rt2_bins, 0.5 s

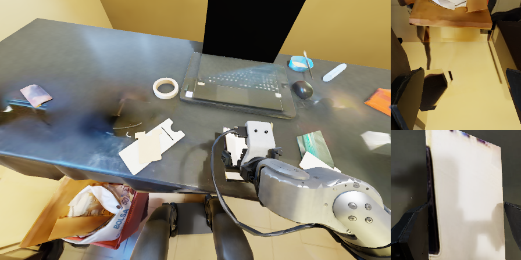R 235 -134 60, 49 -5 -87, -11 -99 0, 72. L 86 483 39, 6 32 -94, -98 20 0, 78. Camera 153 3 381, 45 -6 -89, -4 -100 5

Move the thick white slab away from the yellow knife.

0 124 131 128 128 128 198 62 141 112 133 120 130 138 0
